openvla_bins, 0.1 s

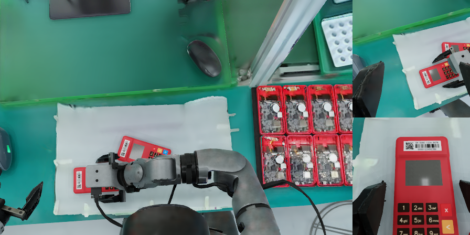R -187 152 912, -71 20 68, -6 -97 22, 79. L -293 117 693, 25 -60 76, 96 26 -11, 80. Camera 939, 0 -23 -97

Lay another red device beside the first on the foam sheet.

128 127 123 128 128 128 255 128 128 128 128 128 128 255
